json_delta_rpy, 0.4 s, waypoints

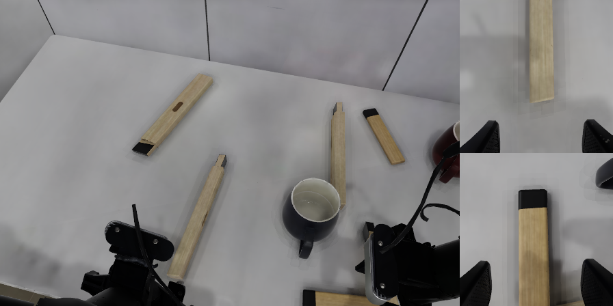R 202 -182 85, -6 42 -90, 99 10 -2, 56. L 141 102 85, 49 -5 -87, -7 -100 1, 50. Camera 30 -29 625, 54 14 -83, 25 -97 0

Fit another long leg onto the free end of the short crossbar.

{"right": {"position": {"x": -4.8, "y": 31.4, "z": -71.8}, "rotation": {"roll": -0.2, "pitch": 0.1, "yaw": 0.7}, "grip": 0.57}, "left": {"position": {"x": 41.0, "y": -5.1, "z": -65.4}, "rotation": {"roll": 1.3, "pitch": -0.3, "yaw": -0.5}, "grip": 0.52}}
